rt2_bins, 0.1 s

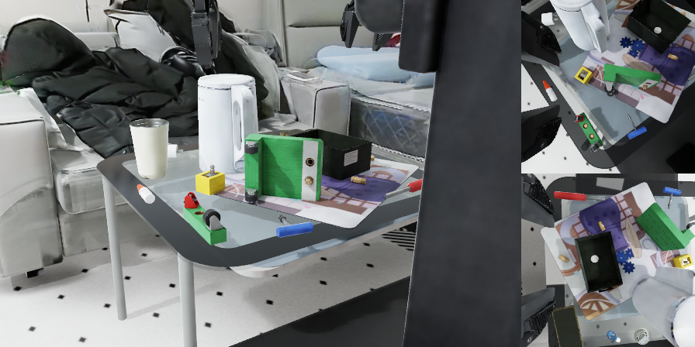R 350 -254 275, 1 22 -98, 100 -3 0, 82. L 293 166 289, 9 -14 -99, -79 59 -16, 56. Camera -527 573 387, 80 -50 -33, -53 -85 0

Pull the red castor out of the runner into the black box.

0 128 128 128 128 128 128 0 123 128 123 131 125 113 83
